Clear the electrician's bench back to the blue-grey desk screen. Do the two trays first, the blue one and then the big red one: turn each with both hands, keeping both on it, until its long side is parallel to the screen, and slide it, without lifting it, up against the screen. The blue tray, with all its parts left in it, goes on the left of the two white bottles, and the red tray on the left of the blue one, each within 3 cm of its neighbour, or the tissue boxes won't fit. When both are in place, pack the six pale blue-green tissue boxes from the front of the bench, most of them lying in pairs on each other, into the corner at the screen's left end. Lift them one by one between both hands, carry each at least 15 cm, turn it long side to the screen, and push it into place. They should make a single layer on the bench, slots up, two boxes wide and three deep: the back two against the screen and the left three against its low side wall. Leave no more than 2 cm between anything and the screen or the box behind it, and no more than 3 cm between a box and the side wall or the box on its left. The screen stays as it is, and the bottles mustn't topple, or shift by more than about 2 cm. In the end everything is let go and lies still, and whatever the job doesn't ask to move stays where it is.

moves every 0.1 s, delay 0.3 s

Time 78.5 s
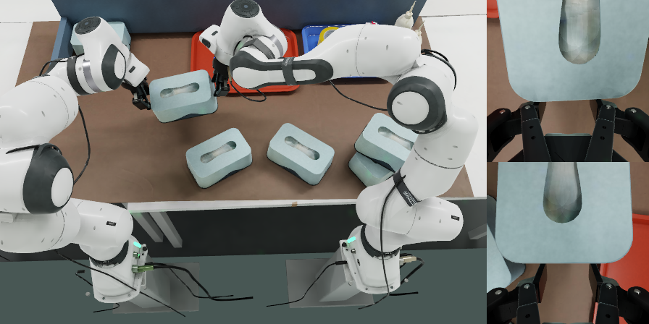C564 R481752438472596503487493599050e599667374 L428760431521598503513500401056e401653317

R431533481490506509500 L513502507500509494500
R438531480491505509500 L520499505501508494500
R430534481491505508500 L512502505501509494500
R437532480491504508500 L519499503501508494500
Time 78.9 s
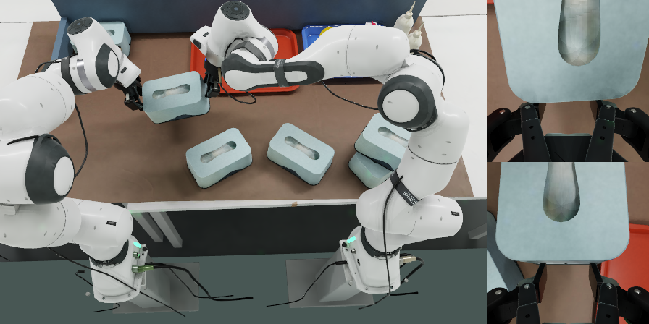C564 R474753438471596503489493599050e594669377 L421763432522598501510499400056e400653321

R430536481491505508500 L512502504500508494500
R439535481491504507500 L520499502500507494500
R433540482491504507500 L514502503500507494500
R441538481491503507500 L521500501500506494500
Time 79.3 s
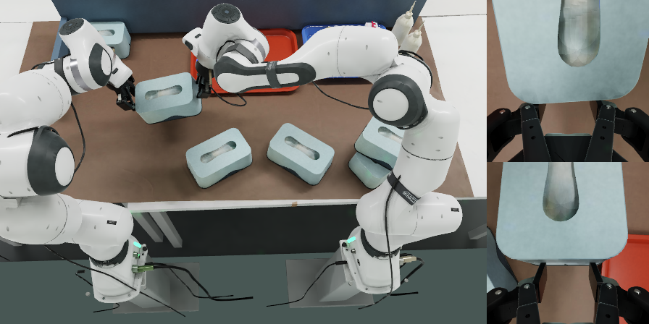C564 R467755439470595504492493599050e590673379 L415766434522598501507499400056e400653324

R434542481491503506500 L515502502500506494500
R441541481491503506500 L521499501500506494500
R442548481491503505500 L519505501501506494500
R449546480491503504500 L526502500501505494500
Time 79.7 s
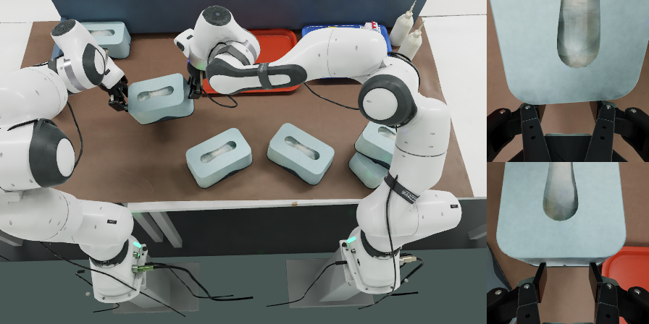C564 R460756439468595504493493599050e585677382 L408769435522598500506498400056e399653327

R449552479491503504500 L524508499501505494500
R454548478491503504500 L529504498500505494500
R459556478491503503500 L529512497501505494500
R464564478492503502500e472538516 L530520497501505494500
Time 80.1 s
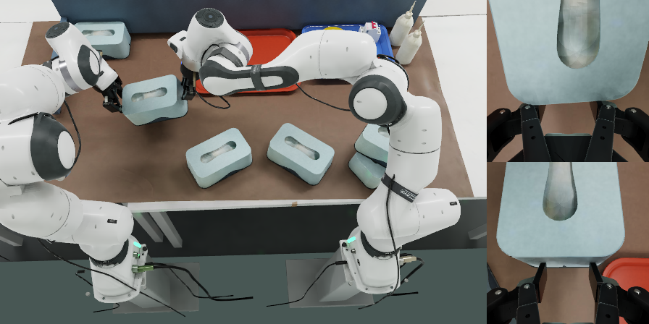C564 R455759440467594504493493600050e582680384 L403772436521598500505498400056e399653329

R465560478492503502500e474535514 L532516497501505493500
R466553477493503502500 L533510496501505493500
R470551477493502502500 L531509496501504493500
R474552478493502502500 L529509496502504493500
